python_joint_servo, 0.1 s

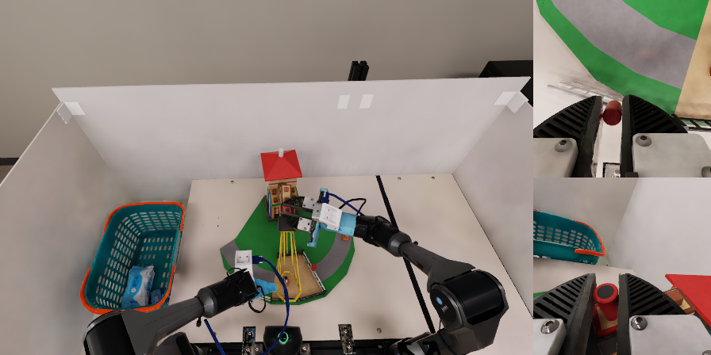R joints 15 93 -50 -70 -56 26, 340 16 232, 36 92 -14, 88 -29 38, 18. L joints -56 76 -38 17 50 -67, 173 134 56, 26 1 -97, 3 -100 0, 15. Camera -80 70 905, 63 0 -78, -2 -100 -1
right.servo_j([0.270, 1.618, -0.867, -1.224, -0.969, 0.445])
right.gripper.move(0.018)
left.servo_j([-0.970, 1.329, -0.663, 0.295, 0.874, -1.165])
left.gripper.move(0.015)

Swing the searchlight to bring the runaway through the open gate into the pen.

right.servo_j([0.261, 1.616, -0.922, -1.255, -0.939, 0.664])
left.gripper.move(0.050)
